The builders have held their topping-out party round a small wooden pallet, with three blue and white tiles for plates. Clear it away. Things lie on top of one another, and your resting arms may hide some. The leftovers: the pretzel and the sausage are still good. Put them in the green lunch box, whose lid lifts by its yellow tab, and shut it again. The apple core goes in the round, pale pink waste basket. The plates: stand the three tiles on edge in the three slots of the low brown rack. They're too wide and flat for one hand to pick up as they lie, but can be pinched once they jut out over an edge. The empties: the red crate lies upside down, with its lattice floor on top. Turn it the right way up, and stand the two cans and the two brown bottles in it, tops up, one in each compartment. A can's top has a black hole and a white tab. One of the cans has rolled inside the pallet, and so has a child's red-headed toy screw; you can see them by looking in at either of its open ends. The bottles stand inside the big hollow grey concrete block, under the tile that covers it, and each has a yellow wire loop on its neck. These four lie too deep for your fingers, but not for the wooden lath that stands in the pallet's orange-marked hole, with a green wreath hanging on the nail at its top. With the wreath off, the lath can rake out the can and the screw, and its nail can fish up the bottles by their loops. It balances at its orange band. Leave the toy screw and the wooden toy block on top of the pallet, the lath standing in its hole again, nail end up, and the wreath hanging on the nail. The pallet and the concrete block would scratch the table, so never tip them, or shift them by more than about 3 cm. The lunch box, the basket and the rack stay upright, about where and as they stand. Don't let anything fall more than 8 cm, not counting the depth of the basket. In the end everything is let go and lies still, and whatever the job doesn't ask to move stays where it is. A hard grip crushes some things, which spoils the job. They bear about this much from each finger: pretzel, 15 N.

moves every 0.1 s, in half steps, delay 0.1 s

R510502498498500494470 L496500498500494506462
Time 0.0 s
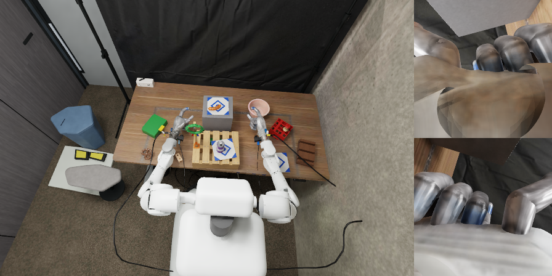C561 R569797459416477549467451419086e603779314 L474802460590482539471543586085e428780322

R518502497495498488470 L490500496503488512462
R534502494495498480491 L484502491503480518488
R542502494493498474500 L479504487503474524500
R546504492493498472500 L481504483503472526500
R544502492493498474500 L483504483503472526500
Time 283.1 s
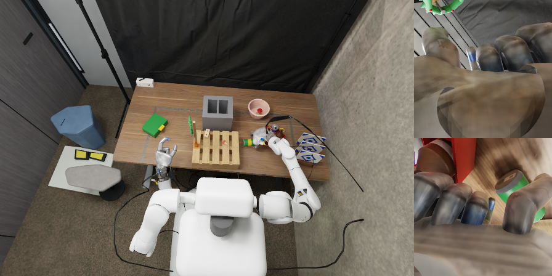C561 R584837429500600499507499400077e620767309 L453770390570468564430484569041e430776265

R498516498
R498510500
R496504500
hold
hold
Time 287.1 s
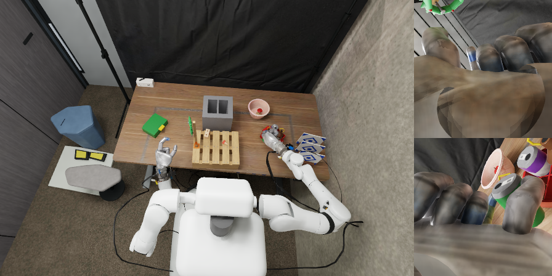C561 R607807428541535584585520451046e636744290 L453770390570468564430484569041e430776265

R534498498519482475490e487530487
R530502505519484477490
R518502505511492487490
R514504505509492488490
R510506506515486481490
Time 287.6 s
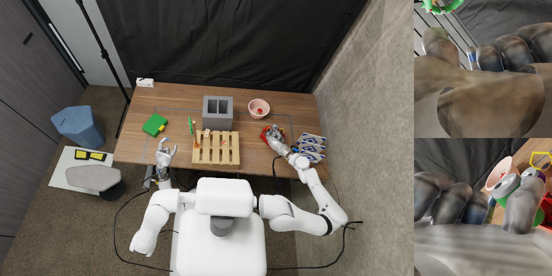C561 R612807428532514594594509467046e634749289 L453770390570468564430484569041e430776265

R514508505511490485490e488526511
R514510507511490485490
R514506509515486481490
R514506507511490485490
R512504505506496494490
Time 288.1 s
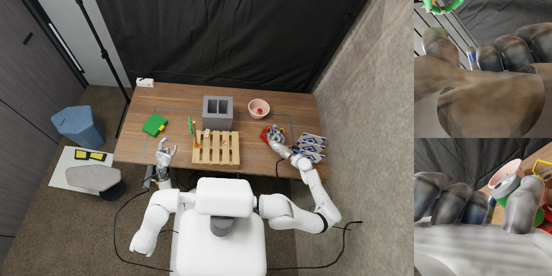C561 R615809429523500597597499477046e632754292 L453770390570468564430484569041e430776265

R504500504
hold
hold
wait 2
R502504498502500502490
R502508498504500504490
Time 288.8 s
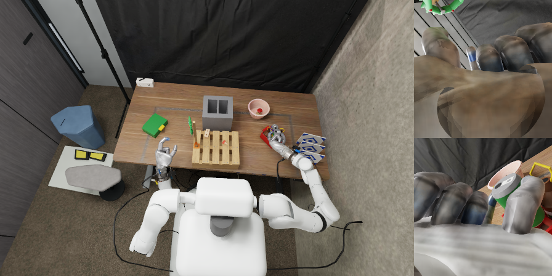C561 R615809430522498597597499478046e630756293 L453770390570468564430484569041e430776265

R502516500
R502516500
R502512500
R500510496
R500508490
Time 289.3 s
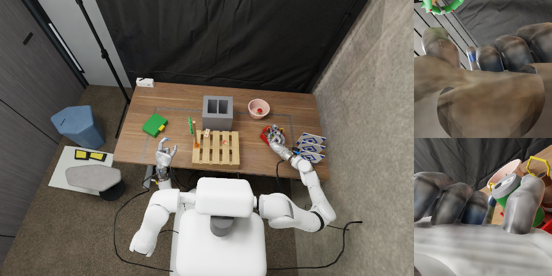C561 R615812429522498597597500478046e629758294 L453770390570468564430484569041e430776265

R499508488
R500506490
R502508496
R500510500
R500516500
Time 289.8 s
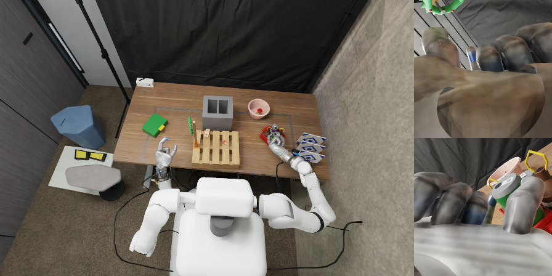C561 R615814428522498597597500478046e628759293 L453770390570468564430484569041e430776265

R500510500
R502510500
R500512502
R500516502
R500516502
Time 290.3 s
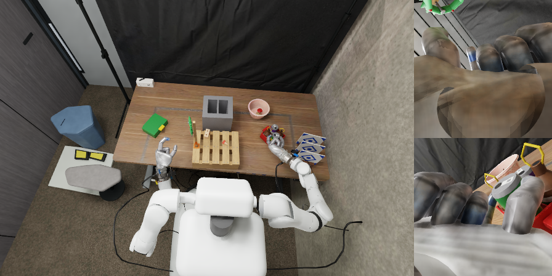C561 R615818428522498597597500478046e627762295 L453770390570468564430484569041e430776265

R502514502
R502514502
R502514502
R500516502
R500516502
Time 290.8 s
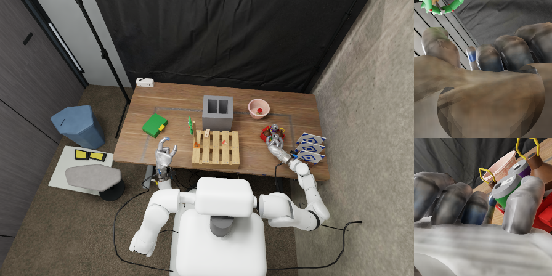C561 R615821428522498597597500478046e625764296 L453770390570468564430484569041e430776265

R502514502e501500512
R502514502e501498514
R502510500
R502506500
hold
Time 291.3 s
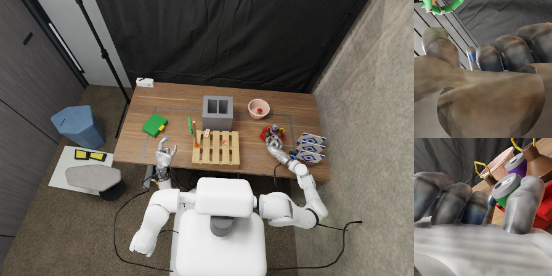C561 R615824428522498597598500478046e624764299 L453770390570468564430484569041e430776265

hold
hold
hold
R500500500500500500519
R500500500500500500519
R500500500500500500516
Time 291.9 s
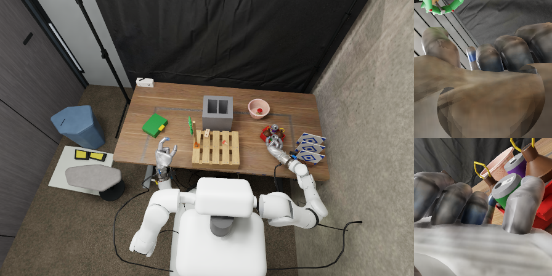C561 R615824428522498597597500478058e624764299 L453770390570468564430484569041e430776265

hold
hold
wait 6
R497486486
R495472472
R488448457
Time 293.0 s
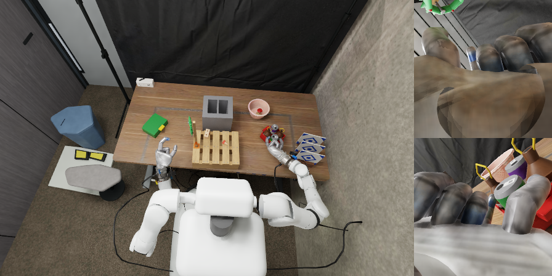C561 R615821426523497597597500477060e627760296 L453770390570468564430484569041e430776265

R484432449
R484416463
R485412481
R490446492
R490484494
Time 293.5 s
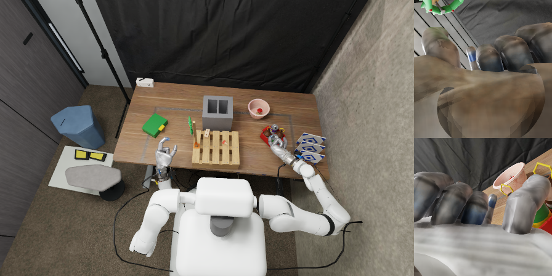C561 R614802420523497597597500477060e636744287 L453770390570468564430484569041e430776265

R496506494
R496502498
hold
hold
hold
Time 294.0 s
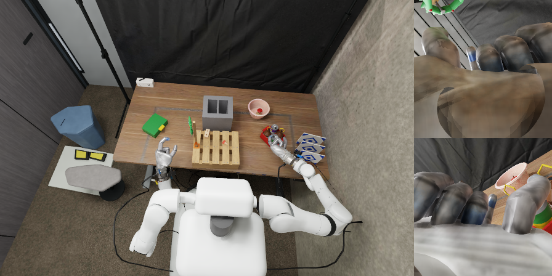C561 R613803420523498597597500477060e636742287 L453770390570468564430484569041e430776265

hold
hold
hold
hold
hold
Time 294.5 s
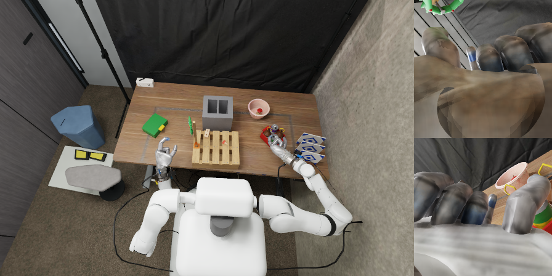C561 R613803420522498597597500478060e636742287 L453770390570468564430484569041e430776265

hold
hold
hold
hold
hold
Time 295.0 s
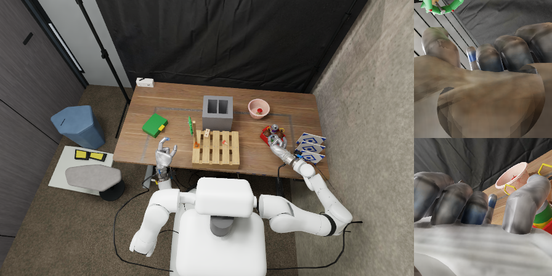C561 R613803420522498597597500478060e636742287 L453770390570468564430484569041e430776265

done
